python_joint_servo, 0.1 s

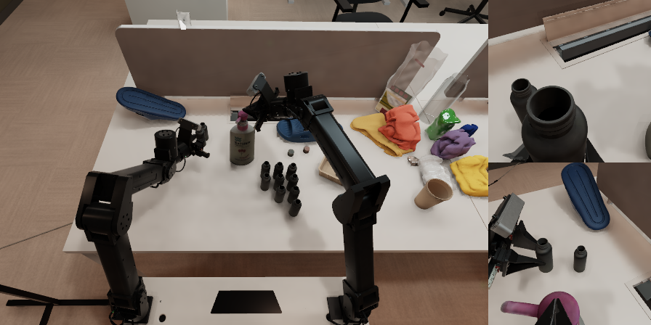R joints 20 125 131 -39 -40 -25, 513 2 276, 36 82 -44, 91 -40 0, 0. L joints -7 111 65 24 17 9, 533 166 114, 81 -44 -38, -47 -88 1, 30. Camera -85 21 863, 57 -2 -82, 0 -100 2
right.servo_j([0.350, 2.185, 2.289, -0.685, -0.704, -0.435])
right.gripper.move(0.000)
left.servo_j([-0.126, 1.938, 1.136, 0.420, 0.303, 0.155])
left.gripper.move(0.030)

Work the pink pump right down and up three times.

left.servo_j([-0.171, 1.875, 1.096, 0.376, 0.259, 0.138])
left.gripper.move(0.000)
